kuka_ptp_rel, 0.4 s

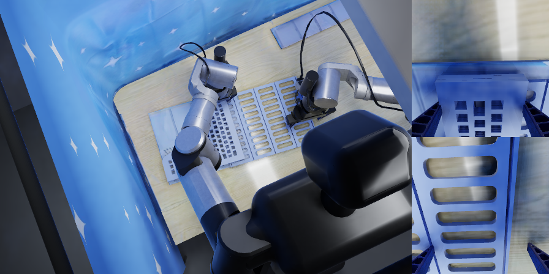R joints -33 -53 52 -109 -58 80 -27, 237 -205 17, -7 6 -100, -15 -99 -5, 103. L joints -70 16 -59 -43 63 77 57, 429 60 29, -1 -1 -100, -14 -99 1, 86. Camera 97 248 1373, 17 -8 -98, -42 -91 0

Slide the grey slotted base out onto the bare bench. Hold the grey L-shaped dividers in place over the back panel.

R: PTP_REL {A1 0.90, A2 -1.55, A3 -0.39, A4 -0.15, A5 -0.48, A6 -0.87, A7 -1.17}
R: GRIP(103.3)
L: GRIP(44.6)
